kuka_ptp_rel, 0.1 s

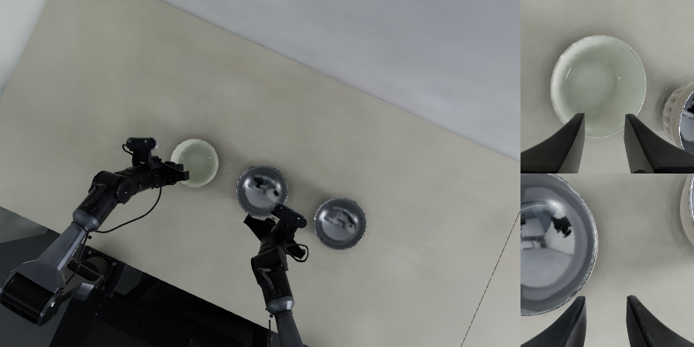R joints 43 102 -65 -15 43 61, 307 -80 107, 32 2 -95, -15 -99 -7, 29. L joints -5 88 -51 -26 37 -11, 331 213 141, 36 -28 -89, 31 -86 40, 29. Camera 373 -3 1327, 3 1 -100, 42 -91 0

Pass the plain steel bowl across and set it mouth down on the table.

R: PTP_REL {A1 -0.86, A2 -0.49, A3 0.41, A4 1.13, A5 0.24, A6 -4.02}
R: GRIP(30.2)
L: PTP_REL {A1 -1.35, A2 -1.81, A3 1.32, A4 -1.21, A5 -1.97, A6 -1.62}
L: GRIP(30.4)
